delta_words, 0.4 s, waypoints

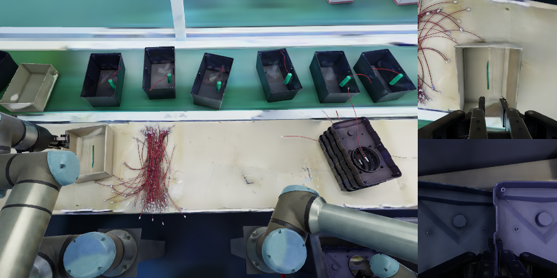R 630 1115 -169, -30 95 -14, 3 16 99, 4. L -484 702 302, -4 97 26, -99 0 -16, 22. Camera 929, 2 90 43, 100 -2 0

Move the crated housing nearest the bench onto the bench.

R right 1 up 148 near 6 tipaway 6 ccw 2 close 4 L right 0 close 1
